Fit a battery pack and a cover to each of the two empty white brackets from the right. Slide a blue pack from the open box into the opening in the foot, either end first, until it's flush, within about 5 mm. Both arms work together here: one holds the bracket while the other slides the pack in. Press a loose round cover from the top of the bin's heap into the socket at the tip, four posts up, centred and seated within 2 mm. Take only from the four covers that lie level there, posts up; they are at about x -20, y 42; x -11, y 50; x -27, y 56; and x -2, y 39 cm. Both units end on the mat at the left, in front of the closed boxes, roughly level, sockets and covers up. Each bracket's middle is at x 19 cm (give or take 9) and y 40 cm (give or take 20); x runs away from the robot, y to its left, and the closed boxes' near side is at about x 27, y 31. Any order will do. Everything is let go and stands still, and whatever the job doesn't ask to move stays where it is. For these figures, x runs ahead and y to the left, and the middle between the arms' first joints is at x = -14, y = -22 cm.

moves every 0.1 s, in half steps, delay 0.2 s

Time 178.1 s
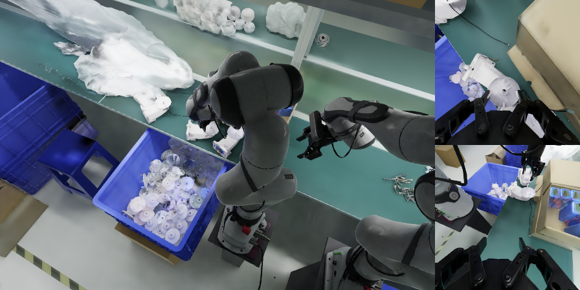C559 R586744395445583505510500599080e623614299 L493767437491600503587507548072e525617360

L505518496
L505514496
L503512497
L502510495
L502510495
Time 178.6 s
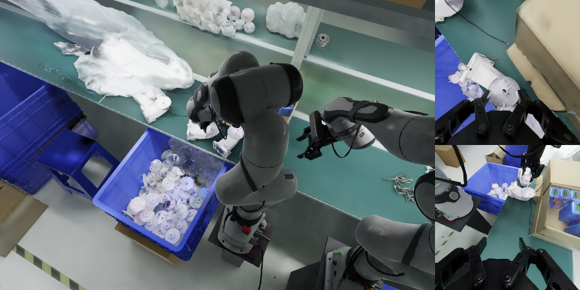C559 R586744395445583505510500599080e623614299 L494768437491600503588507548072e525618361

L500510496
L500508496
L500508496
L498508496
L498506496
L497496499501500493490
L495486502504500485490
L495486502504500485515
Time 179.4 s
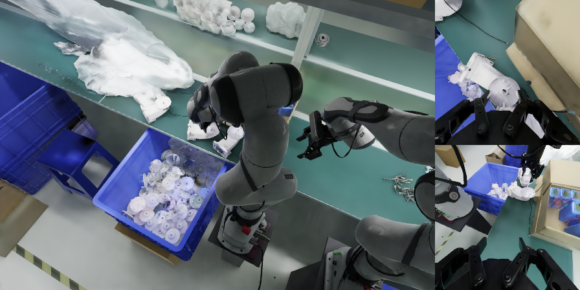C559 R586744395445583505510500599080e623614299 L494769437492600503587506548072e524618361

L495486502502502490515
L496488502500502496515
L501490502499504498509
L504490505
L506490504
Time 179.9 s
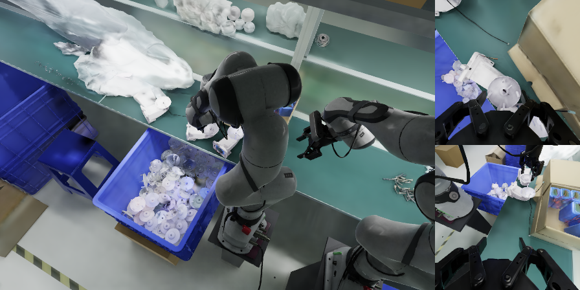C559 R586744395445583505510500599080e623614299 L493768437497600505587500549087e524618361

L504490505
L503490501
L501492497
L500492496
L500494496
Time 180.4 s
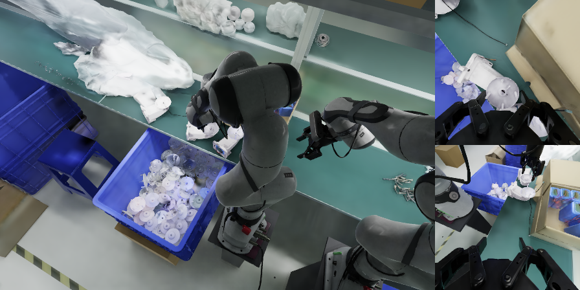C559 R586744395445583505510500599080e623614299 L493768438498600505588500548087e524617360

L501450497
L501408497
L500368500
L497344497
L494384492
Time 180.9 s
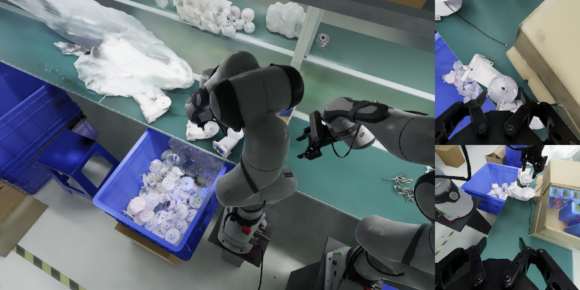C559 R586744395445583505510500599080e623614299 L494762438499600504588499547087e525616356

L492432488501496506500
L492478488500496504500
L492506488498496505500
L493516490498496505500
L491516491498496505500
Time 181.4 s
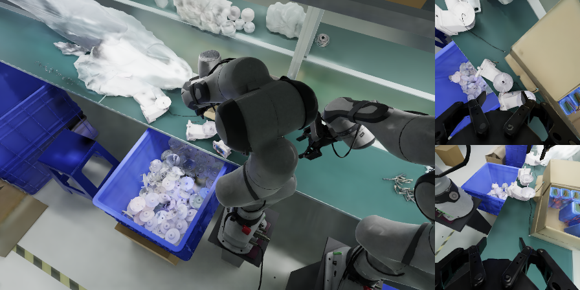C559 R586744395445583505510500599080e623614299 L494743439500600506589497546087e527613340

L493514494
L495510502
L497506508
L500504509
L501502508
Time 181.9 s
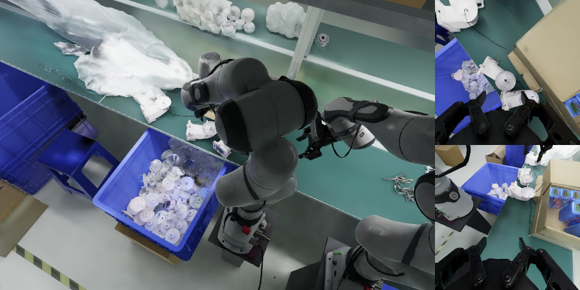C559 R586744395445583505510500599080e623614299 L493744437498600504588500548087e527613340

L500500504
hold
hold
hold
hold
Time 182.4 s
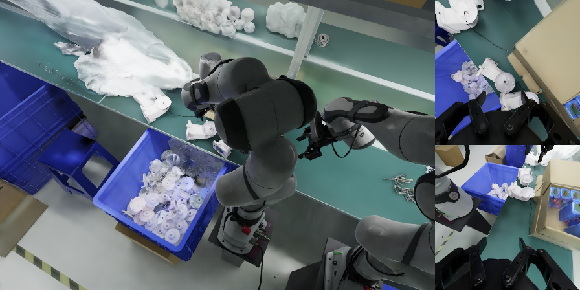C559 R586744395445583505510500599080e623614299 L493745438498600505588500548087e527613341

hold
hold
hold
hold
hold
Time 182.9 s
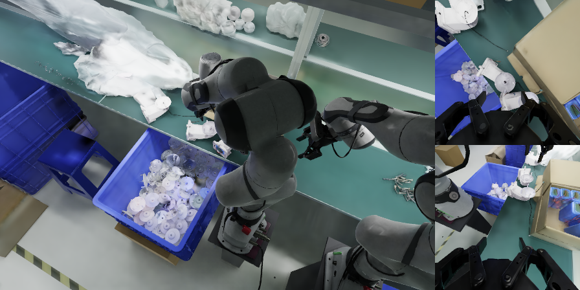C559 R586744395445583505510500599080e623614299 L493745438498600505588500548087e527613341

hold
hold
hold
hold
hold
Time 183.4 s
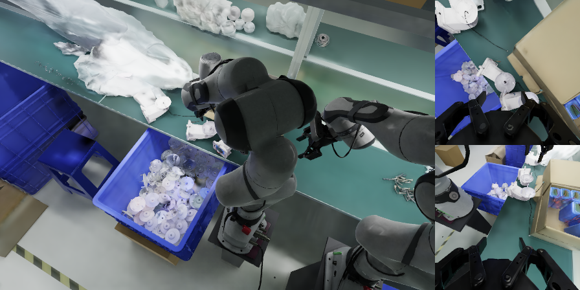C559 R586744395445583505510500599080e623614299 L493745438498600505588500548087e527613341

done
